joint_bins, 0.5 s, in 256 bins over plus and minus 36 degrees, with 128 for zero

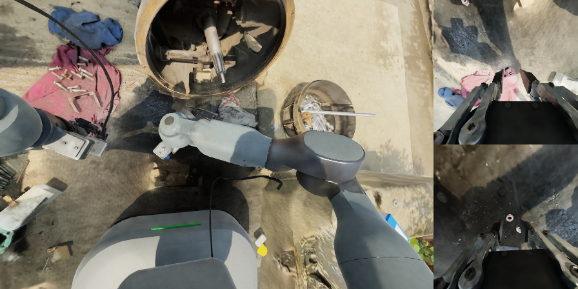R joints -14 77 -73 71 -24 -19 -57, 345 3 19, 1 0 -100, 65 76 1, 36. L joints 22 -29 44 -109 25 25 71, 328 250 188, 1 1 -100, -91 42 0, 35. Camera 284 1 759, 5 -24 -97, 0 -97 24

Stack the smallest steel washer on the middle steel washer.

124 133 128 115 128 134 133 91 128 128 128 128 128 128 128 91
